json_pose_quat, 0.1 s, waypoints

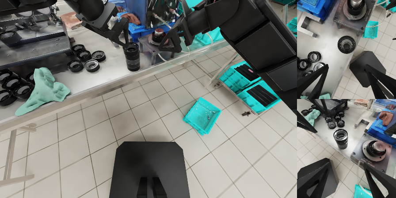R 567 -37 151, 32 67 -67, 91 -42 0, 85. L 547 136 166, 34 -25 -91, -59 -81 0, 93. Base. Camera 219 27 343, 49 -1 -87, 1 -100 2
{"right": {"position": [0.567, -0.037, 0.151], "rotation": [0.217, -0.771, -0.491, -0.343], "gripper": 0.085}, "left": {"position": [0.547, 0.136, 0.166], "rotation": [0.068, 0.928, -0.303, 0.206], "gripper": 0.093}, "base": [0.000, 0.000, 0.000]}

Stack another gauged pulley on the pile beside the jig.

{"right": {"position": [0.567, -0.038, 0.150], "rotation": [0.220, -0.769, -0.492, -0.343], "gripper": 0.086}, "left": {"position": [0.544, 0.138, 0.166], "rotation": [0.066, 0.928, -0.304, 0.206], "gripper": 0.092}, "base": [0.000, 0.000, 0.001]}
